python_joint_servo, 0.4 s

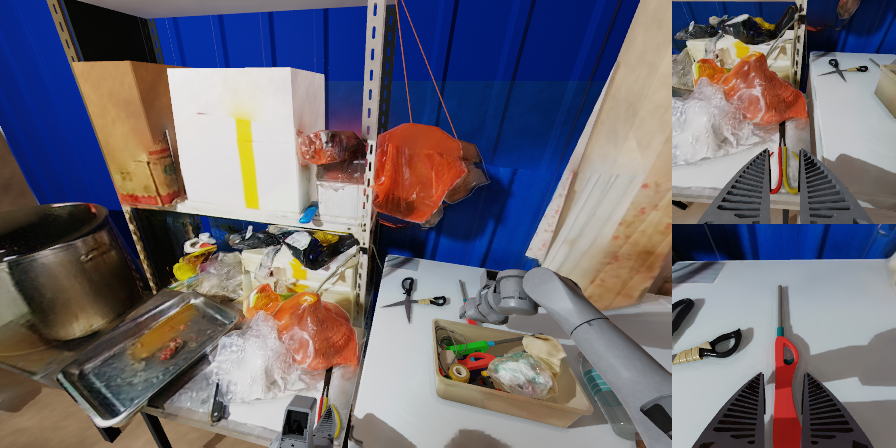R joints -27 -37 -11 -80 69 -56 -37, 679 -433 20, 58 -18 -80, -30 -95 -1, 51. L joints 99 3 29 -146 12 44 12, 377 47 70, 80 -14 -58, -17 -99 0, 37. Base. Camera 43 22 662, 90 -3 -44, -2 -100 1
right.servo_j([-0.466, -0.653, -0.197, -1.390, 1.196, -0.973, -0.648])
right.gripper.move(0.051)
left.servo_j([1.729, 0.057, 0.498, -2.552, 0.215, 0.770, 0.207])
left.gripper.move(0.037)
base.move(0.000, 0.000, 0.000)

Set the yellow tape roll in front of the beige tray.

right.servo_j([-0.474, -0.656, -0.183, -1.420, 1.206, -0.983, -0.671])
right.gripper.move(0.054)
left.gripper.move(0.038)
base.move(0.000, 0.000, -0.001)
